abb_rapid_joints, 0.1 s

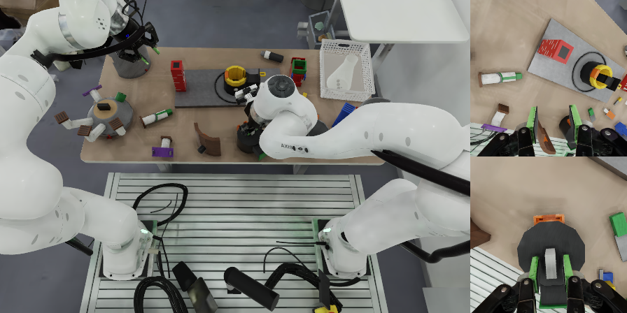R joints 41 -14 7 -146 -3 146 16, 343 -54 105, 21 15 -97, 57 -82 0, 27. L joints -17 -21 9 -123 -14 118 -36, 504 287 301, 22 -29 -93, 51 -78 37, 40. Camera -192 25 1009, 43 -2 -91, 0 -100 2
T_ROB_R: MoveAbsJ [40.8,-14.2,7.2,-146.0,-2.7,146.0,16.0], vmax, fine, tool0;
T_ROB_R: g_MoveTo 26.7;
T_ROB_L: MoveAbsJ [-17.4,-20.9,8.6,-122.8,-13.7,117.7,-35.6], vmax, fine, tool0;
T_ROB_L: g_MoveTo 39.8;

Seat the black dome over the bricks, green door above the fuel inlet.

T_ROB_R: MoveAbsJ [40.8,-14.2,7.2,-145.9,-2.7,146.0,16.1], vmax, fine, tool0;
T_ROB_R: g_MoveTo 0.0;
T_ROB_L: g_MoveTo 39.5;
